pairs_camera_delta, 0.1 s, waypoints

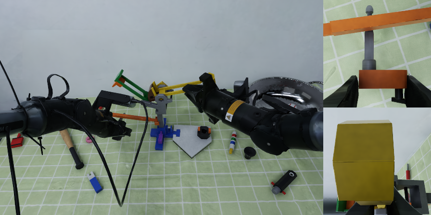R 74 -43 518, -59 -38 71, 31 71 64, 9. L -135 68 602, 20 27 94, 95 19 -26, 40. Camera 547, -7 -71 -70

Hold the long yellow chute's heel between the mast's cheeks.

R: position x=-1 y=+0 z=-1 rotation rx=+0.0 ry=+0.0 rz=+0.1 grip=-9 | L: position x=+2 y=-11 z=-13 rotation rx=+1.7 ry=-1.5 rz=-2.1 grip=-40
